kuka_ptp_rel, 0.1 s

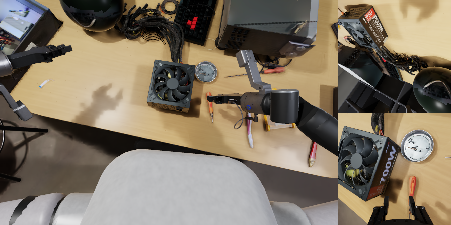R joints 24 71 -47 -128 123 38 -41, 320 -125 108, 26 46 -85, 23 -88 -41, 38. L joints -104 103 110 -104 87 -42 34, 395 335 266, 56 -64 -52, 39 76 -52, 33. Camera 120 25 834, 19 1 -98, 5 -100 0

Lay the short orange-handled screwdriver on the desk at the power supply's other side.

R: PTP_REL {A1 0.62, A2 -2.63, A3 -2.73, A4 -0.46, A5 -2.43, A6 -2.07, A7 -5.69}
R: GRIP(37.8)
L: GRIP(33.5)
